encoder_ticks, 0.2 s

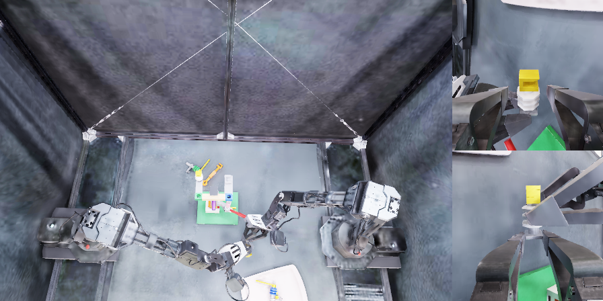R joints -22 7 44 -101 -47 -9, -15 -84 76, -55 54 -64, -3 75 66, 18. L joints -15 25 12 63 28 -1, -47 -84 81, 26 -67 -70, -32 63 -71, 42. Camera -214 17 1256, 43 -1 -90, 2 -100 3
1795,2131,2553,896,1511,1947,18,1882,2333,2180,2764,2366,2036,42

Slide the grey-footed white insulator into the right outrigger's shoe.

1795,2131,2553,896,1511,1947,0,1883,2335,2180,2762,2366,2037,42
